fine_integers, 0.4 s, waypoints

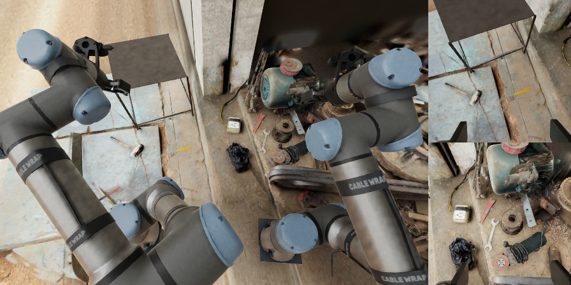R 373 -336 518, 48 1 -88, 1 -100 -1, 88. L 373 340 515, 46 -1 -89, 0 -100 1, 87. Camera -121 -10 1073, 50 1 -87, 5 -100 2
37349,-33550,51798,-30327,-97,-7712,8760,37346,33992,51523,30462,-41,7410,8703

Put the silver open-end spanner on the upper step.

42283,-31445,46191,-30569,492,-6374,8760,37346,33992,51523,30462,-41,7410,8703
